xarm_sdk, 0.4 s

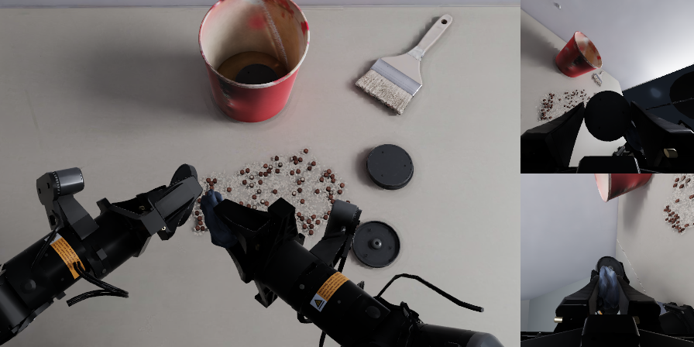R 202 33 248, 65 74 -17, -35 9 -93, 26. L 239 96 239, 69 -67 -27, -20 -53 82, 73. Camera -2 -8 850, 40 1 -92, 0 -100 -1
right.set_servo_cartesian([201.7, 32.9, 248.5, -100.5, 18.9, -44.7])
right.set_gripper_position(225)
left.set_servo_cartesian([238.7, 96.2, 238.6, 107.9, -29.9, 36.4])
left.set_gripper_position(624)

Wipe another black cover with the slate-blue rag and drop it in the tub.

right.set_servo_cartesian([202.7, 16.8, 232.9, -106.4, 2.7, -32.2])
right.set_gripper_position(0)
left.set_servo_cartesian([225.6, 103.4, 210.6, 119.9, -47.4, 21.4])
left.set_gripper_position(277)
